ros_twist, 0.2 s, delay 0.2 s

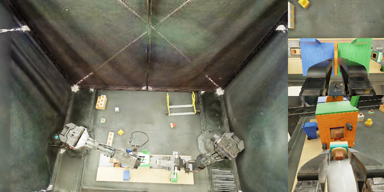R -132 -87 108, 12 98 -15, 99 -12 -2, 30. L -118 58 179, 22 -1 -98, -1 -100 1, 7. Camera -224 7 1240, 44 1 -90, 3 -100 0

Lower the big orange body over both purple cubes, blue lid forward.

right_twist: {linear: {x: -0.002, y: 0.030, z: 0.002}, angular: {x: 0.00, y: 0.00, z: 0.00}}
right_gripper: {position: 0.000}
left_twist: {linear: {x: 0.000, y: 0.000, z: 0.000}, angular: {x: 0.00, y: 0.00, z: 0.00}}
left_gripper: {position: 0.000}
